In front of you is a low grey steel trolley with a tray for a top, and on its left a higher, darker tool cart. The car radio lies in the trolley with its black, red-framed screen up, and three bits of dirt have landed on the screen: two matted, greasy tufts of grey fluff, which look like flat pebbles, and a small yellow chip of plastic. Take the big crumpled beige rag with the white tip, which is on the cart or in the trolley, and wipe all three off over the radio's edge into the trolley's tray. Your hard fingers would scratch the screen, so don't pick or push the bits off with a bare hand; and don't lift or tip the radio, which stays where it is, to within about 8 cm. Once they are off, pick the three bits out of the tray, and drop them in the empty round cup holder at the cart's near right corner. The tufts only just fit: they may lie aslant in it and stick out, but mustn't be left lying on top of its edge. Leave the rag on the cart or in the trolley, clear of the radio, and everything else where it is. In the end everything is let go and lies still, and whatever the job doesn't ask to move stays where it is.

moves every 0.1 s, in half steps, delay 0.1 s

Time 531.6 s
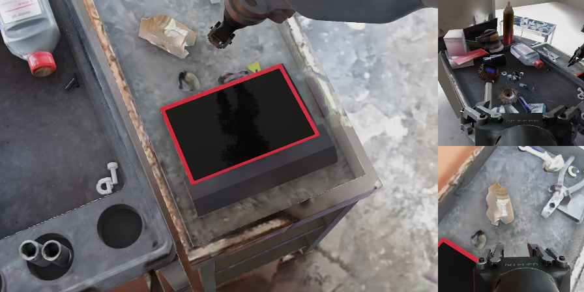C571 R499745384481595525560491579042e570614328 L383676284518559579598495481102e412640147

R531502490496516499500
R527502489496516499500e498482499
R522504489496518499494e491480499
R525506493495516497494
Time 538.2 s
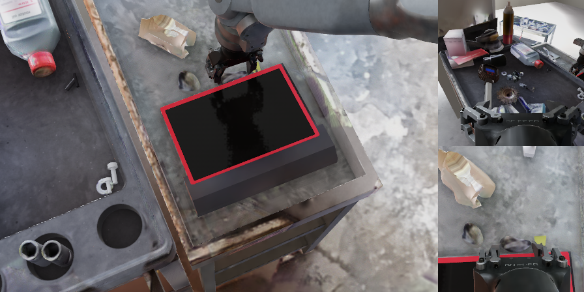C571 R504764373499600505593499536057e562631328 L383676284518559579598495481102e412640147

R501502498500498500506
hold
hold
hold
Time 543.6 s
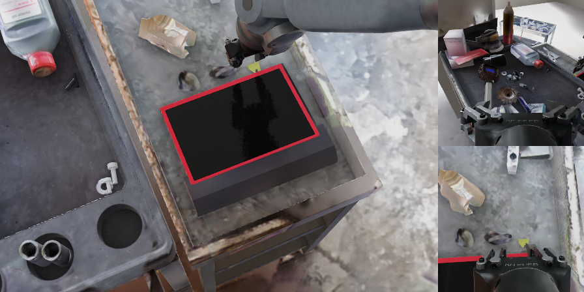C571 R510756377494598519594499535035e574623328 L383676284518559579598495481102e412640147

R514500497
R513500495503500499500
R513500499504500501500
R512500496
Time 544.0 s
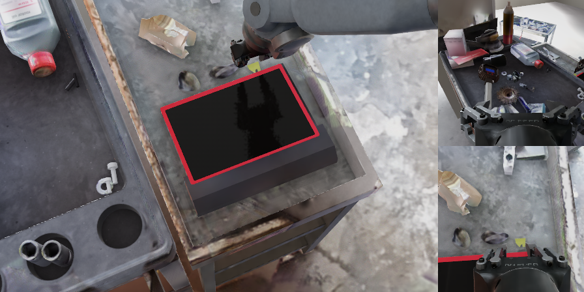C571 R512755377493597522594499534035e576621328 L383676284518559579598495481102e412640147

R513502495502500501500
R512500496504500501500
R511500495
R508502496
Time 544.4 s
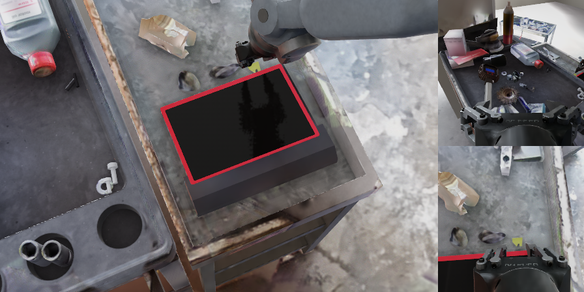C571 R514755376493597524594499534035e578620328 L383676284518559579598495481102e412640147

R506502499
R506502499
R503502499
hold
hold
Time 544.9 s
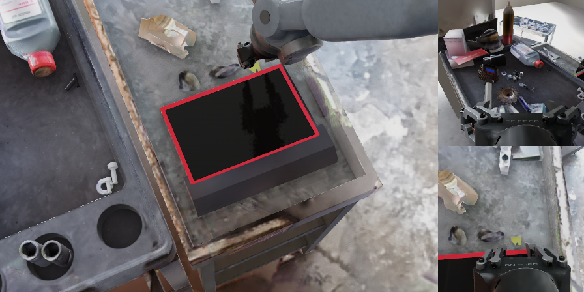C571 R514755376493597524594498534035e578620327 L383676284518559579598495481102e412640147

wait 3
R501508503
R498514506
R500516507
R498512506
R500510507
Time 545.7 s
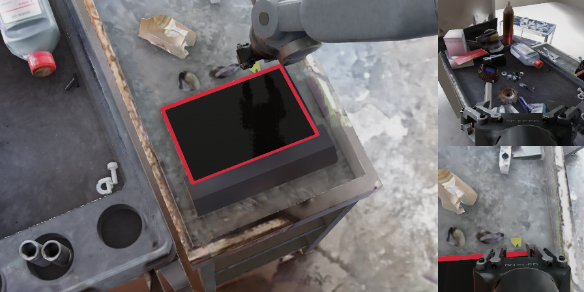C571 R514758377493597524594498534035e577622328 L383676284518559579598495481102e412640147

R498510506
R498510506
R499510504e486500503
R499508504e486496503
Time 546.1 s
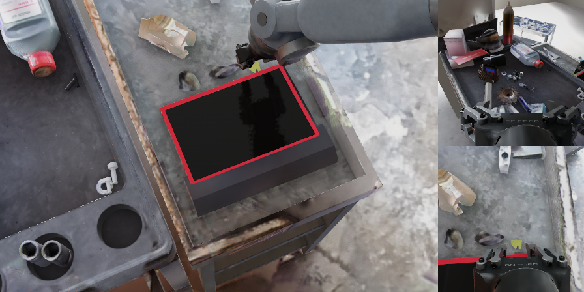C571 R514760378493597524594499534035e576623328 L383676284518559579598495481102e412640147

R501506506
R499506504
R501510503
R500510500
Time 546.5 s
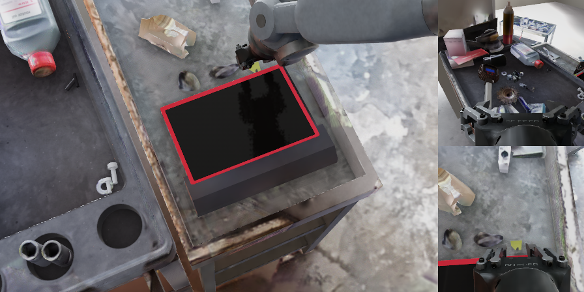C571 R514761378493597524594498534035e574624328 L383676284518559579598495481102e412640147

R501508503
R499508502
R499506502
R499506502
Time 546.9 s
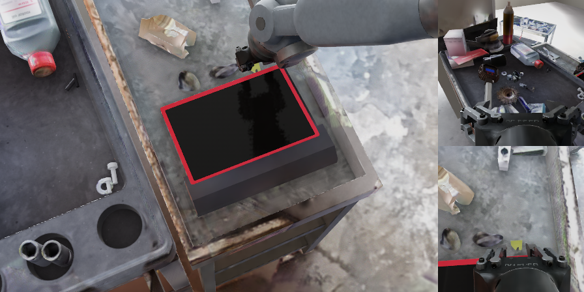C571 R514763378493597524594498534035e573625328 L383676284518559579598495481102e412640147

R501506503
R501506503
R499504502
R499504502
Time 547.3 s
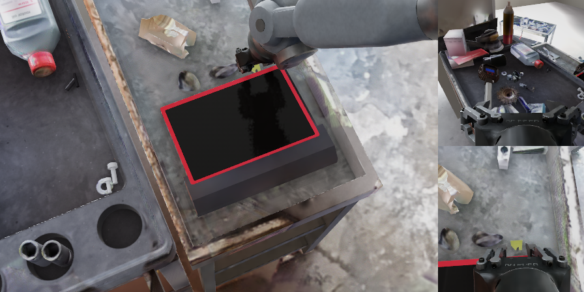C571 R514764378493597524594498534035e573625328 L383676284518559579598495481102e412640147

R499504502
R500504500502500501465
R500504500502500501465
R501504496500500500476
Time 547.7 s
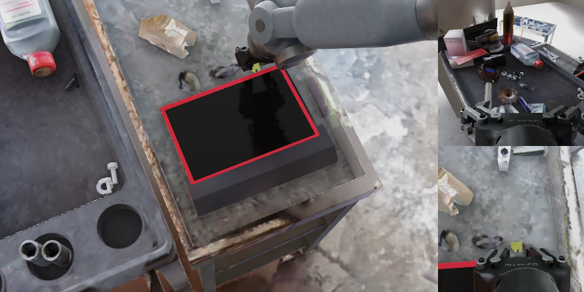C571 R513764379493596525594498534019e573626328 L383676284518559579598495481102e412640147

R501504496498500499482
R501504496498500499482
R501502496498500499482
R502502497
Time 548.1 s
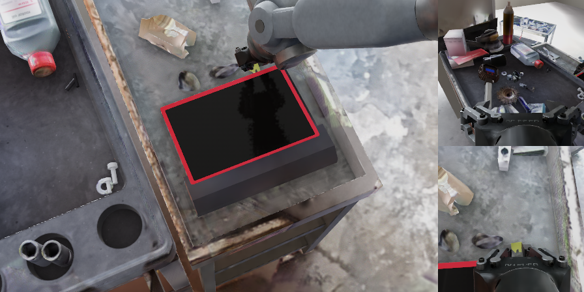C571 R513764379493597525594498534019e573626328 L383676284518559579598495481102e412640147

R502502497
R502502497
R502502497
R502502497
R501502498
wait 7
R498498503
R496492509
R494482513
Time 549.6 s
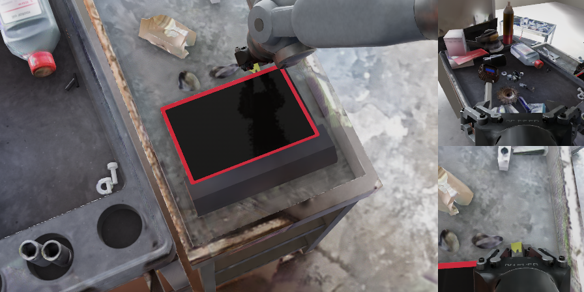C571 R513764379494597524594498534019e573625328 L383676284518559579598495481102e412640147

R493470517
R492464521
R489462516
R492462509503498502490
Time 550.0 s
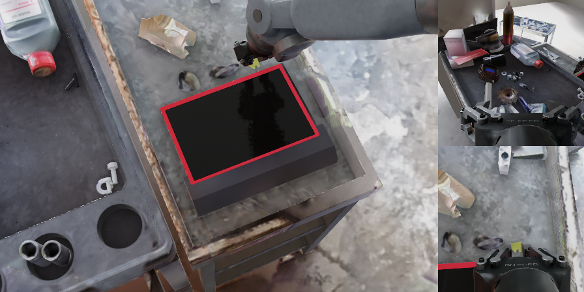C571 R513760380494597523594498534019e573623328 L383676284518559579598495481102e412640147

R490460508
R493460507
R490460508
R490464508
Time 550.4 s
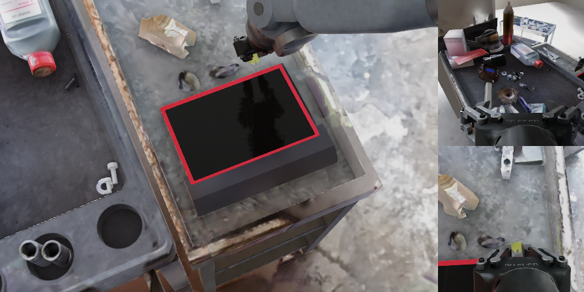C571 R512754379493597524594498535019e574619328 L383676284518559579598495481102e412640147

R487468501503494502490
R486472493503490502490
R485472487502488504490
R485474487503490502490
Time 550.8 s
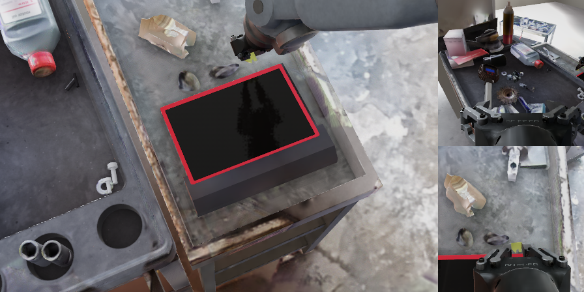C571 R510750376491597523591499541019e576616328 L383676284518559579598495481102e412640147

R486474488503490502490
R484474489503490502490
R486474488503490502490
R485476487505490503490
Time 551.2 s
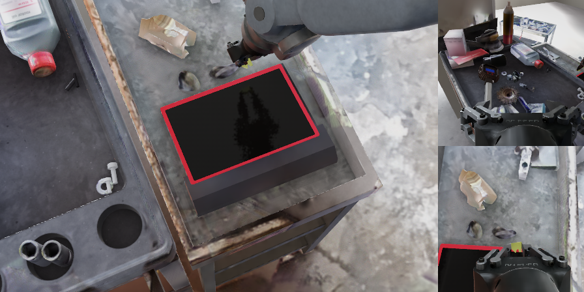C571 R508747372489597523588499547019e577612327 L383676284518559579598495481102e412640147

R485476487505490503490
R485476487503490502490
R482474487503490502490
R484474489503490502490
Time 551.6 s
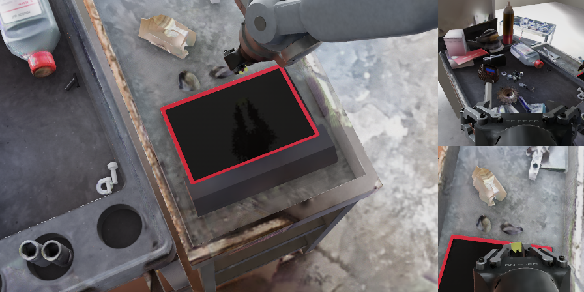C571 R506744369486596523586499552019e578610327 L383676284518559579598495481102e412640147

R485474487503490502490
R485474487503490502490
R483476486503490502490
R483476486503490502490
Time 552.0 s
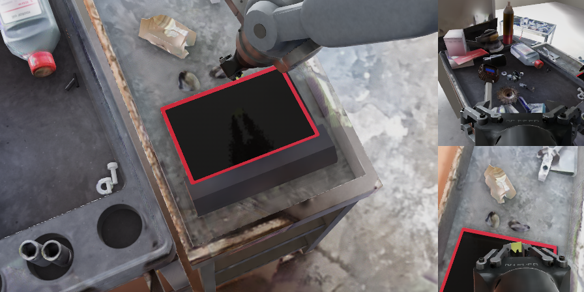C571 R503741364484596523581500558019e579607326 L383676284518559579598495481102e412640147

R483474486503490502490
R483474486502490504490
R482474487502488504490
R484474489505490503490e493472495
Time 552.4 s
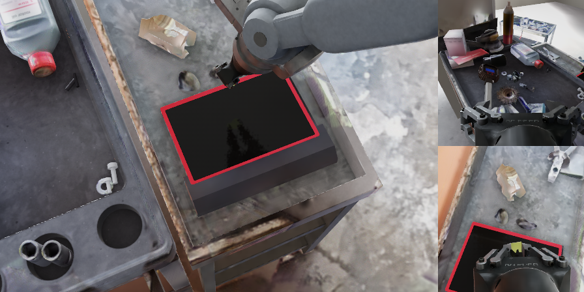C571 R501738359481596522577500564019e579604325 L383676284518559579598495481102e412640147

R482474487505490503490e492472494
R483476483503488502490
R483476486503488502490
R483476486503490502490
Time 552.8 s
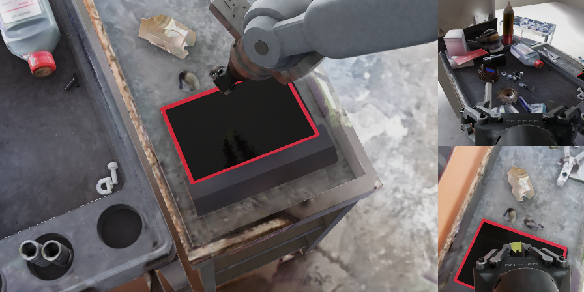C571 R499735356479595522573500569019e579601325 L383676284518559579598495481102e412640147

R483474486503490502490
R481474485503490502490
R479472485503490502490
R479474485503490502490
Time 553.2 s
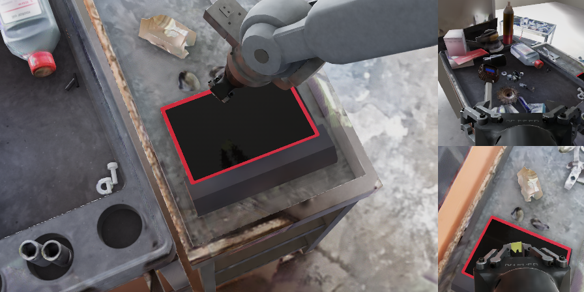C571 R497732351477595521568500574019e579598324 L383676284518559579598495481102e412640147

R479474485504488505490
R480474484504488505490
R481474485503490502490e495476494
R480472486503490502490e492476494
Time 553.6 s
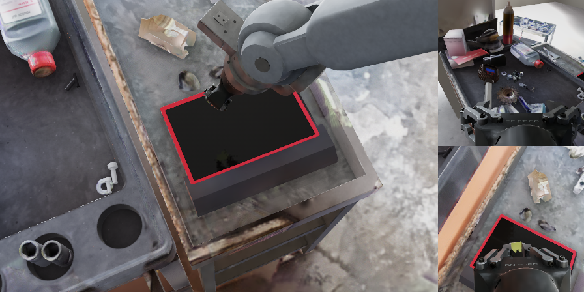C571 R494728346475595520562500579019e579595323 L383676284518559579598495481102e412640147

R480474486503490502490
R483476486503488502490
R480476484504488505490
R479474485504490505490
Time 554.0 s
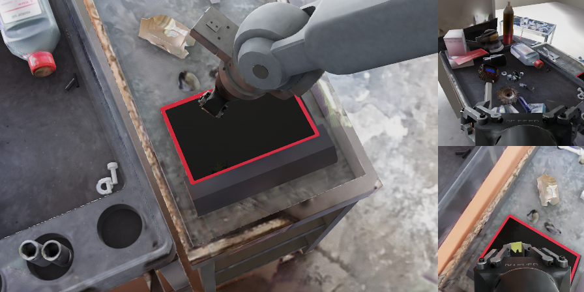C571 R492725342473594518556500583019e578592322 L383676284518559579598495481102e412640147

R481474485502490504490
R480472486503488502490
R480474484503488502490
R478474482505490503490
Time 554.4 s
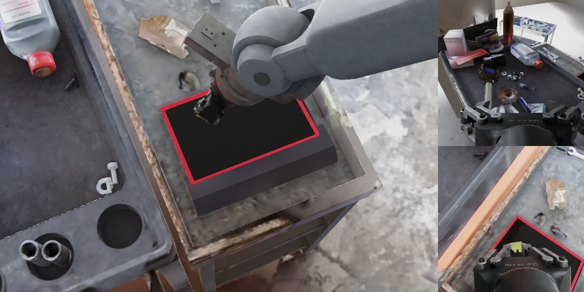C571 R490722339471594517551500586019e578590321 L383676284518559579598495481102e412640147

R480474484505490503490
R480474484502488504490
R480474484502488504490
R480474486505490503490e489476492
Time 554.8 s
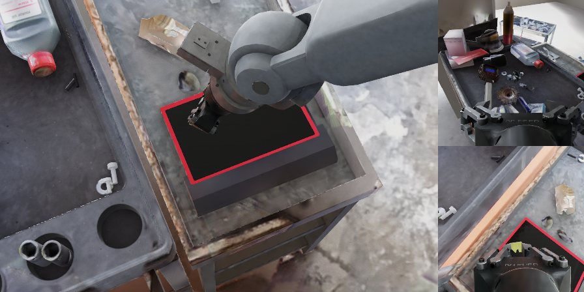C571 R487719334468594515544500590019e577587320 L383676284518559579598495481102e412640147

R480474484503490502490e487474491
R481476482503488502490
R483476483503488502490
R481476482502490504490
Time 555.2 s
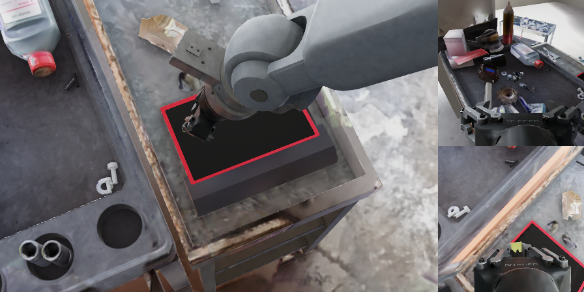C571 R485716330467593514538500592019e576585319 L383676284518559579598495481102e412640147

R480476484502490504490
R478476482505488503490
R478476482505488503490
R479478481502488504490
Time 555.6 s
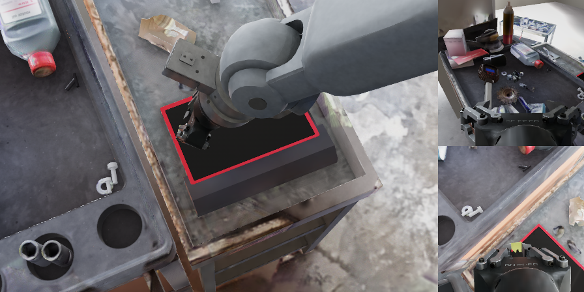C571 R482713325465593512531499595019e575583319 L383676284518559579598495481102e412640147

R479482481502490504490
R478482480503492502490
R477482477503494502490
R478482480503494502490
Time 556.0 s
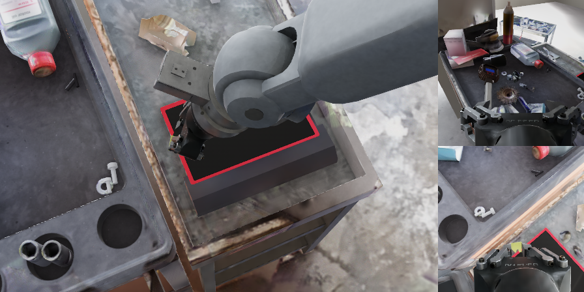C571 R480711321464593511526499596019e574581318 L383676284518559579598495481102e412640147

R478486480
R478488480
R477490477
R477490477
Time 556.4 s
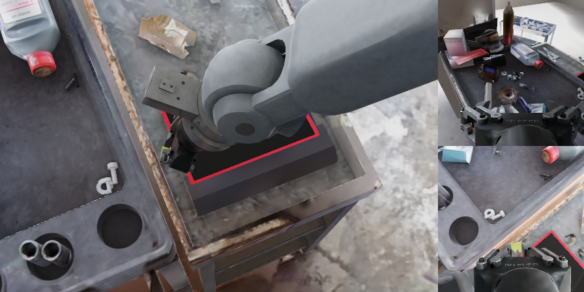C571 R477710316464593511525499597019e571581318 L383676284518559579598495481102e412640147

R477492477
R477494477
R477494477e493516510
R477494477e498520510
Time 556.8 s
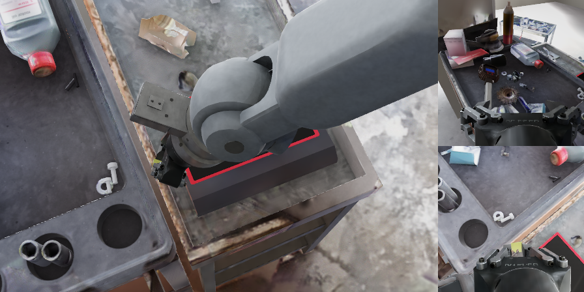C571 R474710311464593511525498597019e568581319 L383676284518559579598495481102e412640147

R477494474
R477494474
R477494474
R477494477e493522510
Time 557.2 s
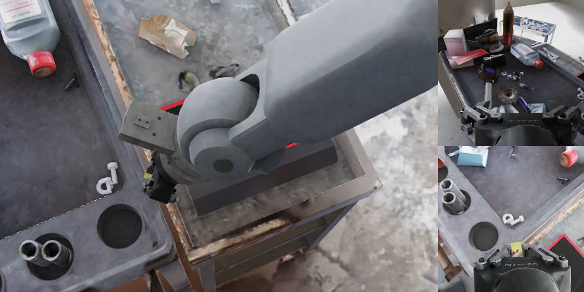C571 R470710306464593511525499597019e565585321 L383676284518559579598495481102e412640147

R477494477e496528512
R477494474
R477494474
R477494477
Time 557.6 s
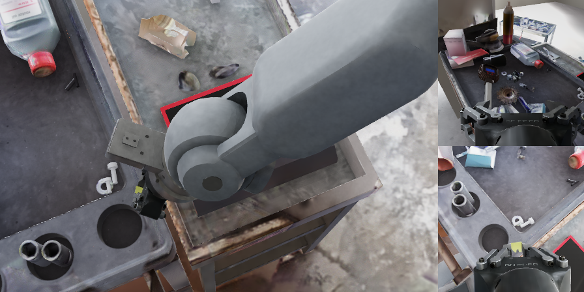C571 R467711301464593511525498597019e563589323 L383676284518559579598495481102e412640147

R477494477e492526511
R479496478e495534514
R480496476
R481494482
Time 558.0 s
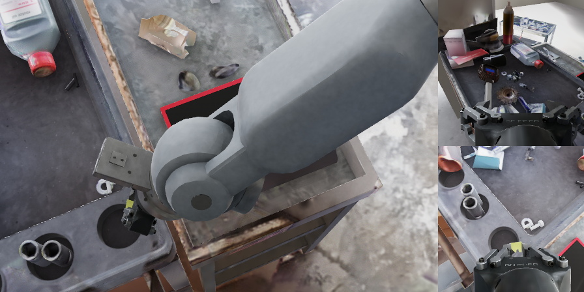C571 R465711297464593511525498597019e560593324 L383676284518559579598495481102e412640147

R481494485
R484500489e500532510
R486504493e505542513
R487506494
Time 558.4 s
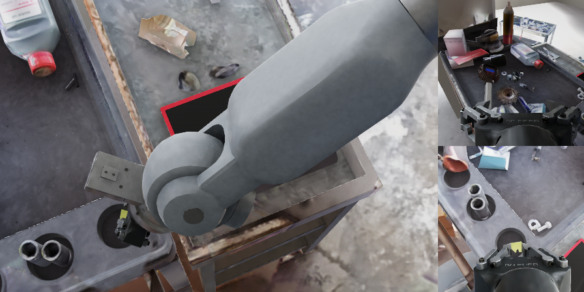C571 R463712293464593510524498597019e558597325 L383676284518559579598495481102e412640147

R487502501
R487502501
R489504502e503528507
R491502503e507532507
